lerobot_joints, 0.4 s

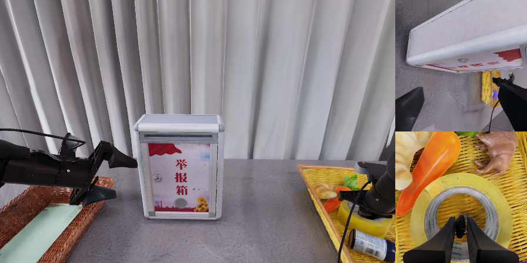R joints -19 114 -91 -2 48 2, 453 -459 42, 40 -15 -90, -36 -93 -1, 13. L joints 4 98 -80 -65 59 13, 427 155 181, 49 -72 -49, 0 -56 83, 92. Camera 20 -5 461, 92 -2 -38, -2 -100 0
{"right_j1.pos": -18.6, "right_j2.pos": 113.7, "right_j3.pos": -91.1, "right_j4.pos": -2.1, "right_j5.pos": 48.1, "right_j6.pos": 2.2, "right_grip.pos": 13, "left_j1.pos": 4.4, "left_j2.pos": 98.1, "left_j3.pos": -79.6, "left_j4.pos": -64.7, "left_j5.pos": 58.6, "left_j6.pos": 13.1, "left_grip.pos": 91}

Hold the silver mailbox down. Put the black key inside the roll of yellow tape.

{"right_j1.pos": -18.8, "right_j2.pos": 114.4, "right_j3.pos": -91.0, "right_j4.pos": -2.1, "right_j5.pos": 45.8, "right_j6.pos": 2.1, "right_grip.pos": 8, "left_j1.pos": 4.4, "left_j2.pos": 98.1, "left_j3.pos": -79.6, "left_j4.pos": -64.7, "left_j5.pos": 58.6, "left_j6.pos": 13.1, "left_grip.pos": 91}
